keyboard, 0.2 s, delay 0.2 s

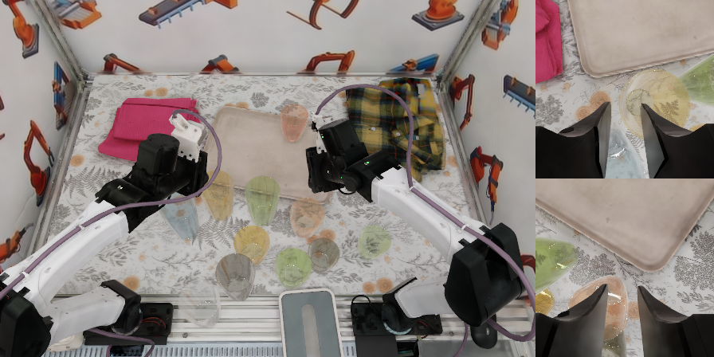R 126 818 460, -28 79 54, 94 11 33, 30. L -151 785 457, 36 59 72, 91 -5 -41, 30. Camera 960, 1 87 49, 100 -1 0

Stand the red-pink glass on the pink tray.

R> d1 f3 s8 L> r1 w1 x1
